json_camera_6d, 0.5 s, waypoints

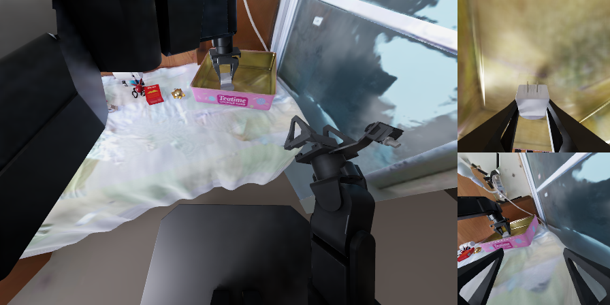R 202 -65 309, -1 -88 48, 95 15 29, 99. L -12 -290 504, 3 59 81, 99 -14 7, 41. Base. Camera 326, 0 -51 -86
{"right": {"position": [0.202, -0.065, 0.309], "rotation": [0.323, -0.457, -0.829, 0.946, 0.147, 0.288], "gripper": 0.099}, "left": {"position": [-0.012, -0.290, 0.504], "rotation": [-0.152, -0.796, 0.587, 0.988, -0.138, 0.068], "gripper": 0.041}, "base": [0.000, 0.000, 0.000]}

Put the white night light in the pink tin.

{"right": {"position": [0.202, -0.065, 0.309], "rotation": [0.323, -0.457, -0.829, 0.946, 0.147, 0.288], "gripper": 0.099}, "left": {"position": [-0.011, -0.285, 0.508], "rotation": [-0.142, -0.798, 0.586, 0.990, -0.130, 0.062], "gripper": 0.057}, "base": [0.000, 0.000, 0.000]}
